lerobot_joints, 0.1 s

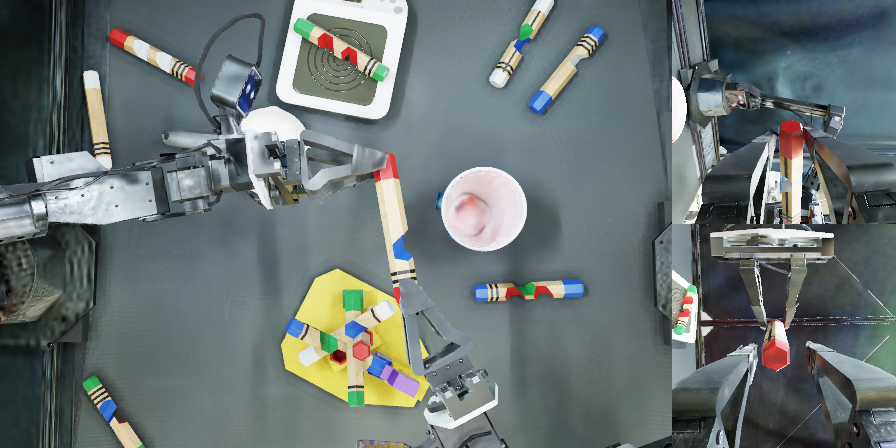R joints 32 12 14 -85 91 30, -14 -38 286, 87 49 -5, 7 -1 100, 35. L joints 17 -4 43 12 -40 -103, 103 -9 275, 15 -99 0, 7 1 100, 19. Camera 7 -5 863, 7 6 -100, 0 -100 -6
{"right_j1.pos": 31.7, "right_j2.pos": 11.7, "right_j3.pos": 14.3, "right_j4.pos": -85.4, "right_j5.pos": 91.5, "right_j6.pos": 29.6, "right_grip.pos": 56, "left_j1.pos": 17.3, "left_j2.pos": -3.7, "left_j3.pos": 42.7, "left_j4.pos": 11.8, "left_j5.pos": -39.6, "left_j6.pos": -102.9, "left_grip.pos": 30}

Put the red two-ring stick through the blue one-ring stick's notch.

{"right_j1.pos": 31.7, "right_j2.pos": 12.2, "right_j3.pos": 14.4, "right_j4.pos": -85.5, "right_j5.pos": 91.3, "right_j6.pos": 29.3, "right_grip.pos": 58, "left_j1.pos": 17.3, "left_j2.pos": -3.7, "left_j3.pos": 42.7, "left_j4.pos": 11.8, "left_j5.pos": -39.6, "left_j6.pos": -102.9, "left_grip.pos": 0}
